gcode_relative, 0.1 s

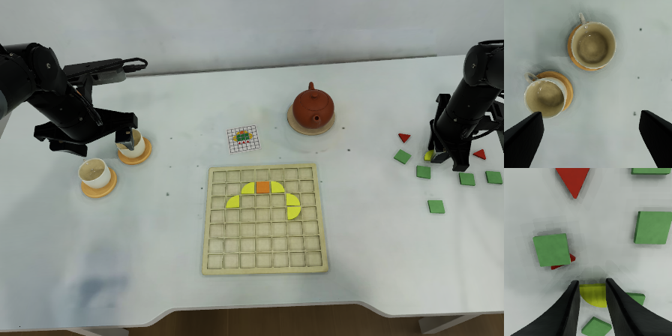R 419 -339 18, 0 2 -100, -99 12 0, 24. L 411 288 120, 17 -2 -98, 6 -100 3, 83. Camera 20 -2 630, 54 4 -84, -3 -100 -7

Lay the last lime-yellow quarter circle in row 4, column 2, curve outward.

T1 G91 G1 X-4.0 Y23.2 Z7.8 A-1.0 B-0.4 C5.4 S12.4
T2 G91 G1 X0.0 Y0.0 Z0.0 A0.0 B0.0 C0.0 S83.7
